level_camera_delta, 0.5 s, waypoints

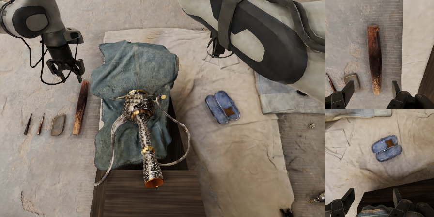R 135 483 406, 7 100 0, -1 0 -100, 69. L -421 727 445, -1 91 -40, 100 -1 -4, 68. Camera 872, -4 92 39, 100 4 0

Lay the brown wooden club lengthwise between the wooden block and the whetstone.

R500500499500500500501 L494496494500496501499
